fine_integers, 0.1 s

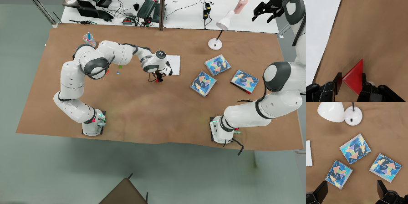R 547 -582 518, 0 5 -100, -3 -100 -5, 87. L 373 3 43, 0 0 -100, -94 -33 0, 40. Camera -209 18 1172, 31 2 -95, 6 -100 0
54673,-58216,51751,-30944,408,-58,8743,37345,320,4253,25577,-18147,4,3993

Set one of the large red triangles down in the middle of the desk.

54673,-58216,51752,-30944,408,-58,8745,36248,-3475,3435,25254,-18751,38,2
